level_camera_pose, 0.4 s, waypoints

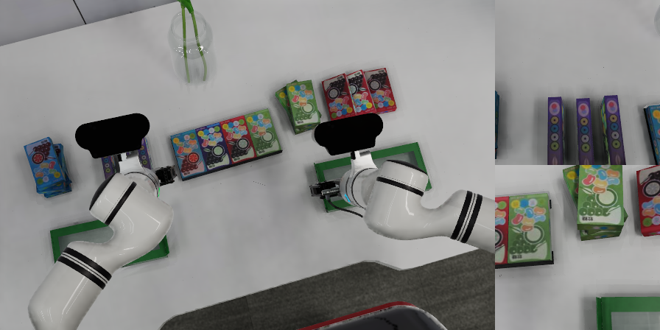R 155 1035 254, -7 96 27, 97 1 24, 61. L -166 993 256, -9 93 36, 97 0 24, 33. Camera 1077, 0 96 27, 100 0 0
R539759314493596527597501524061 L459748314491593536597500524033

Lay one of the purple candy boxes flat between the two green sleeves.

R547758315493596527597501523061 L459748314491593536597500524031
